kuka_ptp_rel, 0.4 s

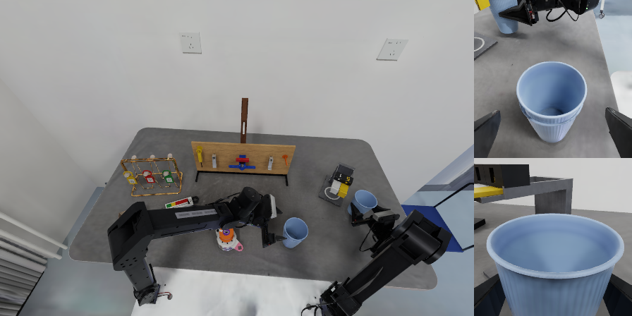R joints -50 121 35 78 -65 -7, 363 -493 82, 96 25 -10, 25 -97 0, 73. L joints -55 98 62 3 26 18, 211 -136 160, 5 -86 -50, -100 -6 0, 90. Camera -101 2 845, 67 4 -75, 7 -100 1

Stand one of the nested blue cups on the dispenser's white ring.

R: PTP_REL {A1 3.29, A2 -1.62, A3 0.82, A4 -3.87, A5 1.90, A6 -1.01}
R: GRIP(62.0)
L: GRIP(90.4)
